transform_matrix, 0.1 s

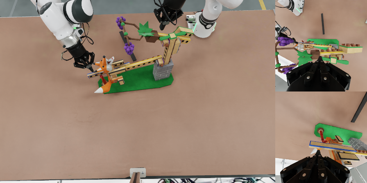R 431 -234 233, 36 32 -88, -50 86 11, 0. L 360 135 475, 7 -24 -97, -24 94 -25, 1. Camera 867 30 1046, -34 -1 -94, 2 100 -2
right matrix: -0.786 -0.502 0.361 0.431 -0.400 0.858 0.323 -0.234 -0.471 0.110 -0.875 0.233; gripper: 0.000
left matrix: -0.967 -0.245 0.068 0.360 -0.254 0.937 -0.239 0.135 -0.006 -0.248 -0.969 0.475; gripper: 0.001

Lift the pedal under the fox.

right matrix: -0.786 -0.489 0.378 0.435 -0.412 0.870 0.270 -0.242 -0.462 0.057 -0.885 0.232
left matrix: -0.967 -0.244 0.070 0.360 -0.254 0.938 -0.238 0.136 -0.007 -0.248 -0.969 0.475; gripper: 0.000
